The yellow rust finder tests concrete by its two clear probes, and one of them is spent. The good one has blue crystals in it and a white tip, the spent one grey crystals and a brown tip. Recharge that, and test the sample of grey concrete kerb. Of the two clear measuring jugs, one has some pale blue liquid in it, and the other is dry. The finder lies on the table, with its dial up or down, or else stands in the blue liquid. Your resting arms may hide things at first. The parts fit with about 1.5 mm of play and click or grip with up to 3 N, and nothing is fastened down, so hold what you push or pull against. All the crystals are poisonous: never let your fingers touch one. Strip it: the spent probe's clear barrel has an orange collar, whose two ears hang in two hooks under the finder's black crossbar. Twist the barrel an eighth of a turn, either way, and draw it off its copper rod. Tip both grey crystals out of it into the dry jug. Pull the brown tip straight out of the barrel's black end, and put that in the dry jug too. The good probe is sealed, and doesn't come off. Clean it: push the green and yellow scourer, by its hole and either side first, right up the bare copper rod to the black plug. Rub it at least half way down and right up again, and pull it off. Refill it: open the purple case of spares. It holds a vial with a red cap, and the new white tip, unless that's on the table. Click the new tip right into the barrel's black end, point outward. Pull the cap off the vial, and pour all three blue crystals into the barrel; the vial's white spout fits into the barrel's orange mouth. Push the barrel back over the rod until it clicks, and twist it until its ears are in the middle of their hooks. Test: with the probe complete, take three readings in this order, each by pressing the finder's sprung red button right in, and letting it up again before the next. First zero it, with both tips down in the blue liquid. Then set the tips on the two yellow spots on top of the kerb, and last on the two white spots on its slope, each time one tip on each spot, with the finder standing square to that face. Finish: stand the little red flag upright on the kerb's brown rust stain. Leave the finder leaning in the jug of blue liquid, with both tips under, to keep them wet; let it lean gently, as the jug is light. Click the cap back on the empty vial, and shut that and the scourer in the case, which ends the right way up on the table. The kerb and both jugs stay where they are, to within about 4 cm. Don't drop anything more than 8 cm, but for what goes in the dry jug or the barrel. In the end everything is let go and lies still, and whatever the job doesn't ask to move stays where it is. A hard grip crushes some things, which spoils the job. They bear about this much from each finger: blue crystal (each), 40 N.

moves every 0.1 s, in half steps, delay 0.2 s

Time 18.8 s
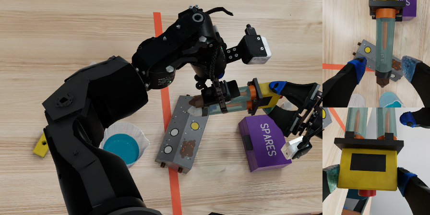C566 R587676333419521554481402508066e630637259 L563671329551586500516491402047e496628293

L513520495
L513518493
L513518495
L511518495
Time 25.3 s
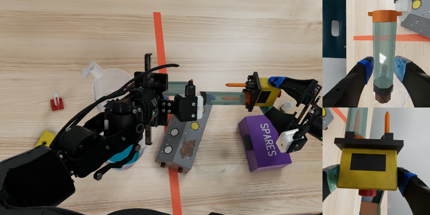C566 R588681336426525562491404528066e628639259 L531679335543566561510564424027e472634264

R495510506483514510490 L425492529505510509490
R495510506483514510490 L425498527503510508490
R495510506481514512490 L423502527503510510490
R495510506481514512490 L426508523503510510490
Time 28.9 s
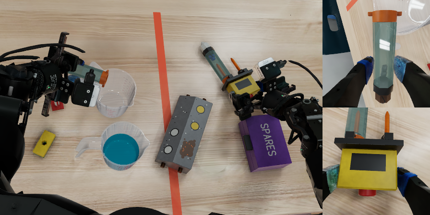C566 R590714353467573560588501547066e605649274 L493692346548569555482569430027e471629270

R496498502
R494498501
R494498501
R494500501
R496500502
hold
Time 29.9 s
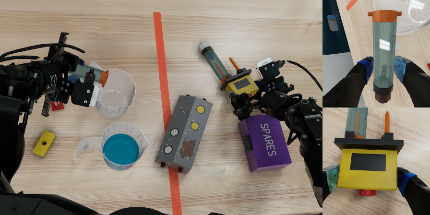C566 R590714353467572561588500548066e604649275 L493692346548569555482569430027e470629269

R500500500500500500520 L516482500521510532490
R502504496 L508484497521508534490
R502504496 L513484495519510534490
R502504496 L513484495519510534490
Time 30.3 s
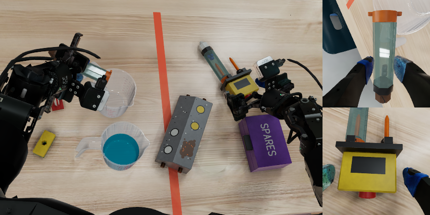C566 R590713354466571561588500548089e604649275 L495689347535571562463571440027e469628267

R500504496 L514484495521508532490
R500502496 L513486493519508532490
L515488491519508534490
L515488491521508534490e501512488
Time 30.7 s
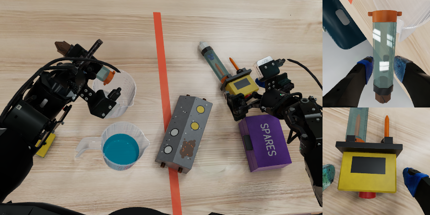C566 R589713354466571561588500548089e604649275 L497685347522567570443568453027e467627264

R500504498 L519490490519508532490e505516486
R500504498 L519488490519506530490
L525486494519508528490
L523490494516508526490
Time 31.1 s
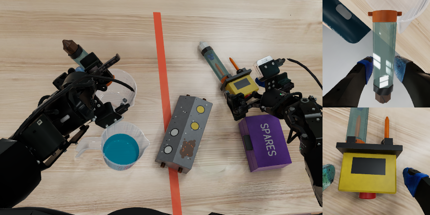C566 R589713354466571561588500548089e604649275 L498682346508561579426557465027e467629263

L519496492512506519490
L519496492512506519490
Re510496503 L517496492512506521490
Re510496503 L521496492512506521490
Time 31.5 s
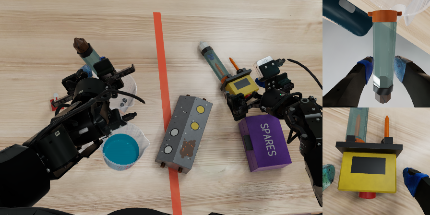C566 R590713354466571561588500548089e605649275 L501680345502553585416546473027e468630263

L514498495509504513490
R508494505 L511502495
R504496504
hold
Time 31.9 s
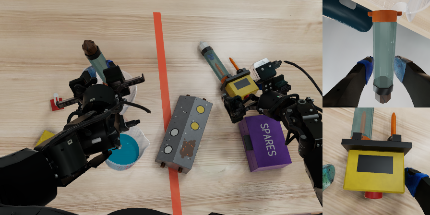C566 R589714353466572560587501549089e605649275 L503680344499549587411540477027e469632263

hold
hold
hold
hold
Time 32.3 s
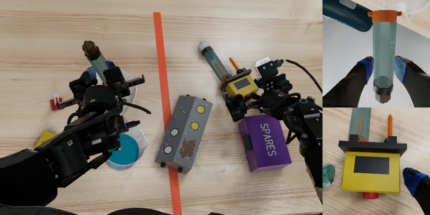C566 R589713353466572561588501548089e606649275 L503680344499548588411539478027e469632263

hold
R505456484496498502500 L500466500497506494490
R513412467494496503500 L500434500495512487490
R504400474495494506500 L496430504497516488490
R486414483493494505500 L499442506499518486490
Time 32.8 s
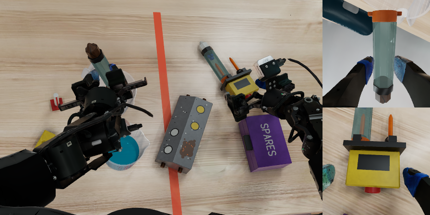C566 R590706350465574558588504548089e608649271 L505677342506553585412542480027e467629262

R475424486491494507500 L502460500495518486490
R485456489493496505500 L498472504497510492490
R483460492494498503460 L504474502497510494490
R471452487490496503460e507494507 L512476497495516489490
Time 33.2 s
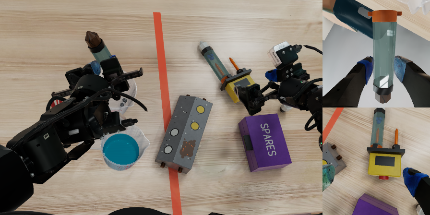C566 R587691348459574553585510552089e612649267 L505670342519554582414549488027e463622260

R459434490491494505465e505494513 L512470497495520487490
R474454496496496502484 L504476500497512494490
R466462495496496504494 L506482501497510494490
R455460490490496503500 L514486495495516491490e499500494
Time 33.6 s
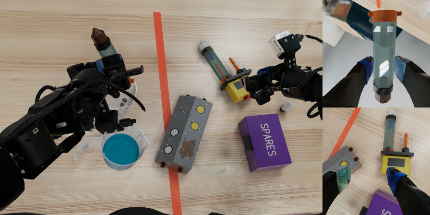C566 R581681345456577547584516552041e612648269 L510666340534556575417555496027e462619259

R440444494491494505500 L517484494493518491490e498500496
R458462496495496506500 L504488498496510496490
R458468496494496503500 L509496493494512495490
R449466491488496503500e493488533 L517498490493518493490
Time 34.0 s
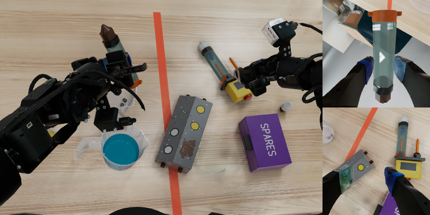C566 R573673345453578542582521553041e611647273 L513665338544558569419559503027e462619259

R432452494489492505500e492482543 L521498490493520491490
R460470494494494501500 L512496497496512496490
R460474494494496501500 L517502494494512495490
R445472491490496503500 L525506488493520493490
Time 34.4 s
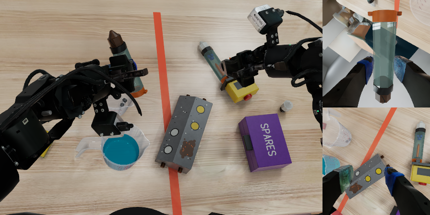C566 R564667344451579535581527553041e608645279 L516665336553559561422562508027e462619259

R428462493489492505500e484474547 L530510485493522493490
R454476496492494503500e505472535 L517504494496514496490
R460484494492496499500 L519508492496514496490
R449482491488496501500 L523516486494520495490
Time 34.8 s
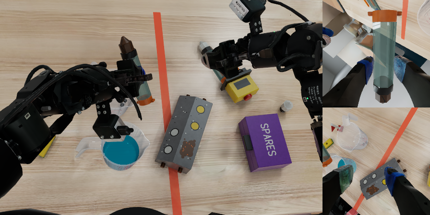C566 R551660341446580527577534555040e604642285 L521667333563559550426566515027e463620261

R435476488488492503500 L526520482492522495490
R453484492490494501500e489474531 L517514492494514497490
R465496491490496501500e500474526 L513512495496512498490
R471502491490496499500 L513512493498512496490
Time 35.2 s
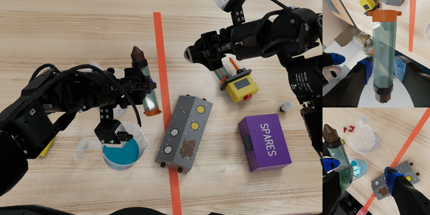C566 R541657340444581519575539554040e601639291 L526671329570560539430568521027e464622263

R473504489490496501500 L511514491498510498490e510518503
R473500489492494501500 L509512493496510498490e508516503
R479500490492496499500e502478516 L509508495496508496490
R481500492494496501500e510476517 L506506499
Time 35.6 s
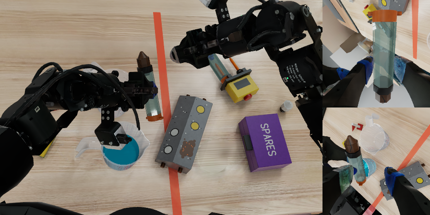C566 R537657339444582513574542553040e599635294 L528673327574559532433569526027e466624265

R488502497496498500500 L506506497498504498490
R492504497496500500500 L507508495498506498490
R486500495496498500500 L505508494498506500490
R484500495496496500500e497486510 L505508494
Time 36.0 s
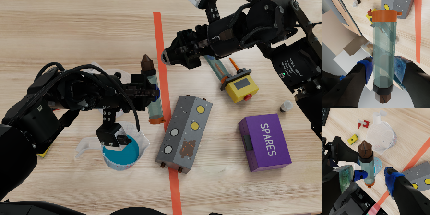C566 R534657337443582509572545552040e599633297 L530674327576558530435571528027e467625266

R490498495e501488508 L502504496
L500500498
L500500500
hold
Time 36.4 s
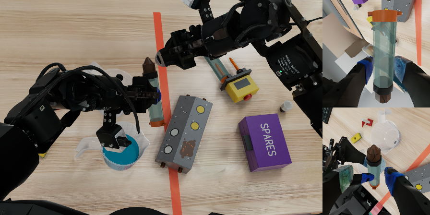C566 R531657336442582506571546553040e598631298 L530675326576559528435570528027e467626266

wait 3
R488518503
R480532502500502496500
R478536500
R478532494498498496500
R488524497
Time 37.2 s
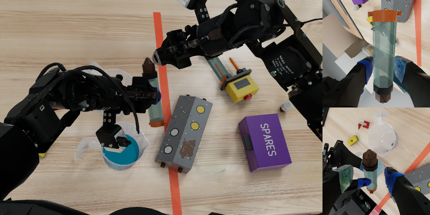C566 R529661338445583508573544552040e596632298 L530675326576559528435571528027e467626266

R488520495
R490520497
R488520495e496498502
R488518497e498496504
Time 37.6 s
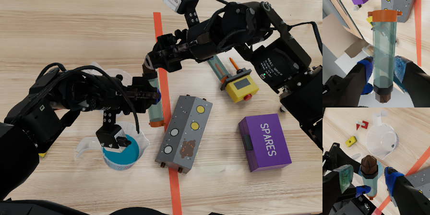C566 R527664338445583508573543552040e594632298 L530675326576559528435571528027e467626266

R490516499
R490512503
R490508497
R494504495
